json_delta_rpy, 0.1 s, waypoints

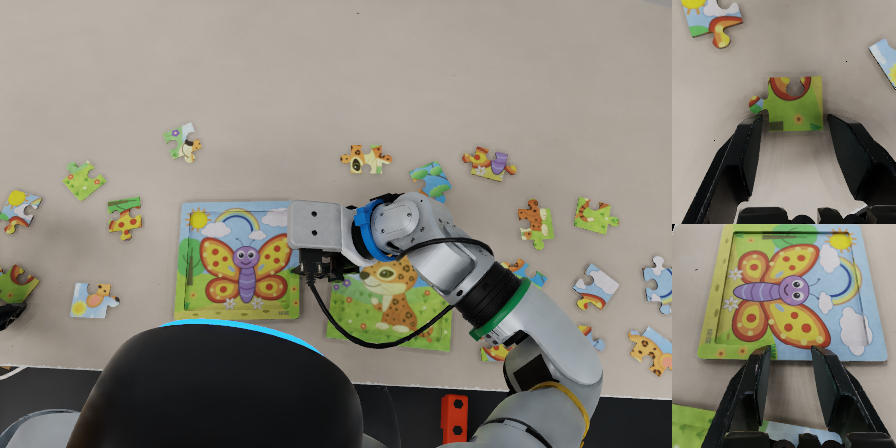R 232 25 16, -13 73 -67, 99 17 0, 31. L 136 364 11, 52 -25 -81, -43 -90 0, 48. Camera 64 -44 672, 31 4 -95, 14 -99 0

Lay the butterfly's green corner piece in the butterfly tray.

{"right": {"position": {"x": -2.8, "y": -4.7, "z": -9.1}, "rotation": {"roll": -0.9, "pitch": 0.9, "yaw": -0.6}}, "left": {"position": {"x": -3.8, "y": 0.3, "z": -5.3}, "rotation": {"roll": -0.4, "pitch": 1.4, "yaw": 0.6}, "grip": 0.42}}
